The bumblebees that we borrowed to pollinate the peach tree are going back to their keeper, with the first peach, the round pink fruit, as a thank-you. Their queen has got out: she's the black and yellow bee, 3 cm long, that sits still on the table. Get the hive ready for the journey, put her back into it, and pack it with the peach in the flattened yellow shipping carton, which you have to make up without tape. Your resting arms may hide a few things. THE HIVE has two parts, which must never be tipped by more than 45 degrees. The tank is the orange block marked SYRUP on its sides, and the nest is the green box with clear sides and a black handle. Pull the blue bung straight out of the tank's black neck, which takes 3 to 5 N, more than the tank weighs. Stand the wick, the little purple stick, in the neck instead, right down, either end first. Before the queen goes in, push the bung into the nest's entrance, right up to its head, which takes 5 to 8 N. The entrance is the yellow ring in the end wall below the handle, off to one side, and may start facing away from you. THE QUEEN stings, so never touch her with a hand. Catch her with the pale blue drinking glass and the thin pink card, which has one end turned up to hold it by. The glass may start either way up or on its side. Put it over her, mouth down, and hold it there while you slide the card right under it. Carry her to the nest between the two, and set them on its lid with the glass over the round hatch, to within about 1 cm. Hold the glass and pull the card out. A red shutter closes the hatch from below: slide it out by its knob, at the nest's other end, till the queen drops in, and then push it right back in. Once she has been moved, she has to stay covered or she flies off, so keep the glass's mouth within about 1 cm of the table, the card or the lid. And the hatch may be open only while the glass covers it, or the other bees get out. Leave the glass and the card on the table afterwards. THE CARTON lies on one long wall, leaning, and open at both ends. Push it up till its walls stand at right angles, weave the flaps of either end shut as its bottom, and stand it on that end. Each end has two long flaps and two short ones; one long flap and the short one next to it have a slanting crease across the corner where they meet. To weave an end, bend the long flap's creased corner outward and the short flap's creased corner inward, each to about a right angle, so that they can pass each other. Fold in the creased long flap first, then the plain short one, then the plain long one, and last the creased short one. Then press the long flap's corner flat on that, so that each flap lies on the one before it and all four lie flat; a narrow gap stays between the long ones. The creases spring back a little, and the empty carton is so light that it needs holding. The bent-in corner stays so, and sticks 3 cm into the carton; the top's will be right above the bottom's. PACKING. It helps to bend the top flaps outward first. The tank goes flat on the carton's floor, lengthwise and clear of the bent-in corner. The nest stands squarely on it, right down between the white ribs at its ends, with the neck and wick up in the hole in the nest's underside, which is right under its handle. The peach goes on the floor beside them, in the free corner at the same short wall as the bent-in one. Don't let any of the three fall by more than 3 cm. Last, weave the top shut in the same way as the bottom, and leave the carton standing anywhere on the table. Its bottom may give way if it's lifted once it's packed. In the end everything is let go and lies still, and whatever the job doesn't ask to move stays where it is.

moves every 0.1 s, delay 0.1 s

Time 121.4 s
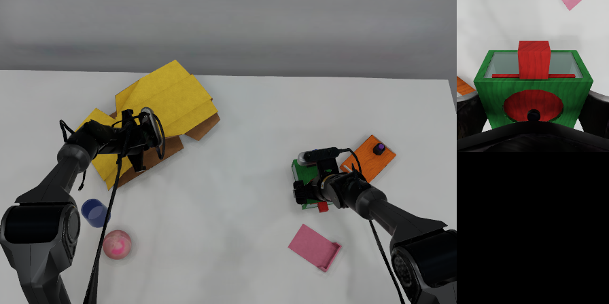C565 R561748344496594535401502484083 L460736370539582541476466591003

R532489489501525501490 L501502499
R532489488501526501490 L501502499
R534491485500526500490 L500502499
R535492483499526500490
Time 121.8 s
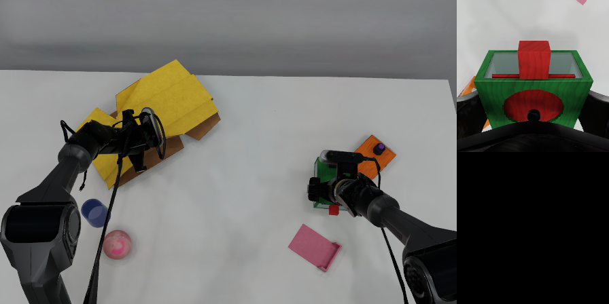C565 R571745342505593537401500512083 L460737370539582541476466591003

R536492483499526500490
R536492482499526500490
R536492482499526499490
R536493482498526499490
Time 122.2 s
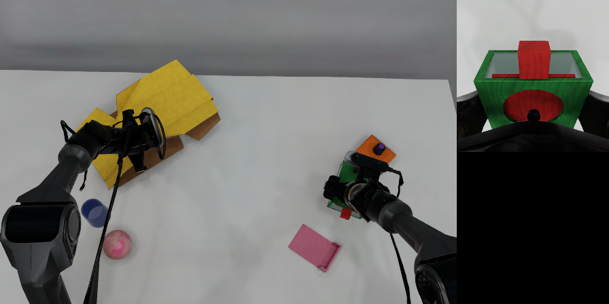C565 R583742337515593534409499542083 L460737370540582541476466591003

R536499482498526499490
R537505481498526499490
R533518482498524499490
R529526483498520498490
